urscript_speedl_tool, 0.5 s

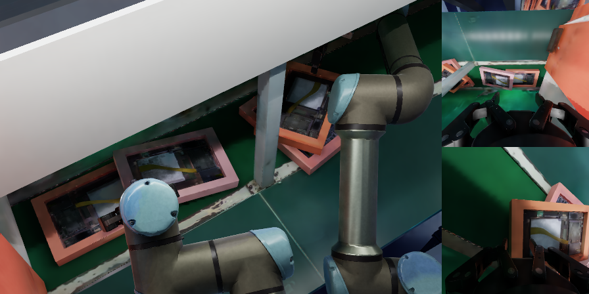R 321 1185 1137, -9 96 -26, -37 -27 -89, 57. L -164 836 429, -23 87 44, -87 1 -49, 88. Camera 1275, 0 83 56, 100 0 0

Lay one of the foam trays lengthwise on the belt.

speedl(in_tool([-0.001, -0.008, 0.027, 0.00, 0.01, 0.00]), a=5) # right
rq_move(97) # right
speedl(in_tool([0.000, 0.000, 0.000, 0.00, 0.00, 0.00]), a=5) # left
rq_move(0) # left
